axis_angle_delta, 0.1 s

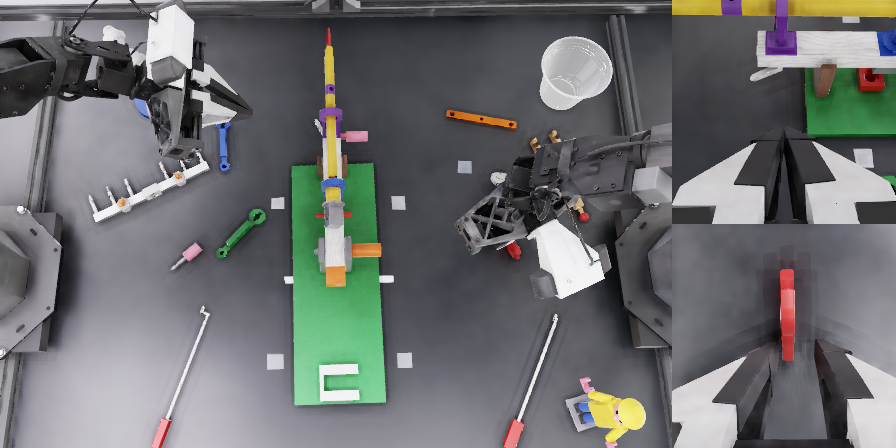R 71 -219 16, -1 0 -100, -42 91 1, 20. L 192 118 124, 2 -82 -58, -100 -3 1, 0. Camera -156 -7 800, 29 1 -96, -1 -100 -1

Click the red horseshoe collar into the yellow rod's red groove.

right position: -0.2 -0.5 -0.4; rotation: -0.98 0.17 0.04 0.7; gripper: 1.9
left rotation: -0.50 -0.79 -0.37 0.1
